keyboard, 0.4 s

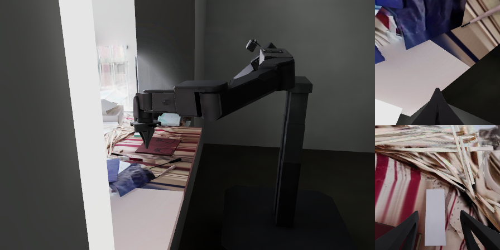R -241 634 1703, -64 77 -1, -2 0 100, 57. L -154 504 1155, 2 98 -17, 89 6 45, 0. Camera 686, 0 34 94, 100 0 0

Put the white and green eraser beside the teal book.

R> d1 f1 s1
